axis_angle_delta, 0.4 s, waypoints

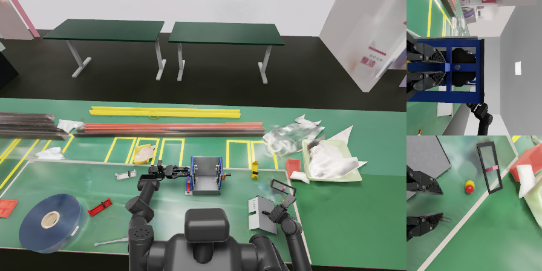R 305 -510 91, 28 -49 -83, -74 -66 14, 37. L 523 113 192, 4 -100 5, -100 -4 0, 18. Camera -105 0 1324, 64 2 -77, 4 -100 1

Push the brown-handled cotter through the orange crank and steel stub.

right position: -1.8 -1.5 -0.4; rotation: 0.70 0.19 -0.69 9.7; gripper: 3.7
left position: -0.4 -0.1 -1.0; rotation: 0.65 0.74 -0.15 1.5; gripper: 0.3
